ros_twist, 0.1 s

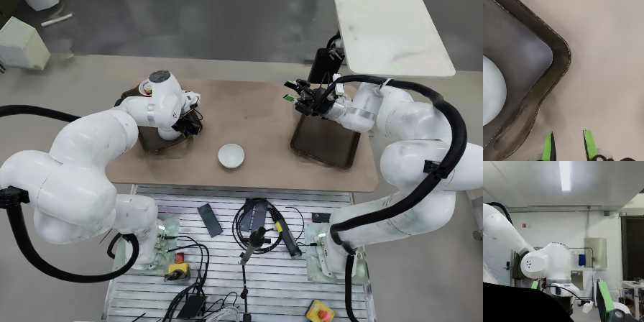R 420 -134 353, 0 91 42, 100 0 0, 57. L 376 244 94, -2 -12 -99, -22 -97 12, 30. Camera -208 14 1062, 44 0 -90, 4 -100 2

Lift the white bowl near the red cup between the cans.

right_twist: {linear: {x: 0.000, y: 0.000, z: 0.000}, angular: {x: 0.00, y: 0.00, z: 0.00}}
right_gripper: {position: 0.056}
left_twist: {linear: {x: -0.081, y: -0.124, z: -0.009}, angular: {x: -0.12, y: 0.03, z: 0.21}}
left_gripper: {position: 0.030}
